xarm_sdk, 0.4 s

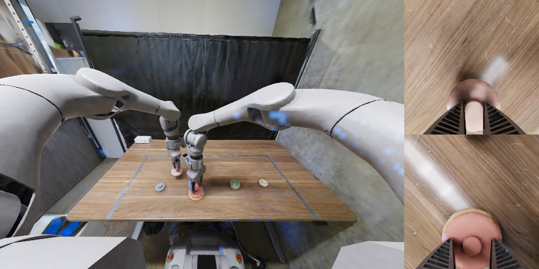R 297 62 53, 0 0 -100, 75 -66 0, 48. L 417 197 80, 0 0 -100, -75 -66 0, 24. Base. Camera -117 29 643, 87 0 -49, 1 -100 1
right.set_servo_cartesian([297.2, 61.6, 52.9, 180.0, 0.1, 48.9])
right.set_gripper_position(340)
left.set_servo_cartesian([416.9, 196.8, 79.5, -180.0, 0.3, -48.6])
left.set_gripper_position(167)
base.move(0.0, 0.0, 0.0)

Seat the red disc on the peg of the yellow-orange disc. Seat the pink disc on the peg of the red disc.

right.set_servo_cartesian([299.0, 61.6, 60.1, 179.9, 0.0, 48.9])
right.set_gripper_position(350)
left.set_servo_cartesian([416.9, 196.5, 79.5, -180.0, 0.3, -48.6])
left.set_gripper_position(126)
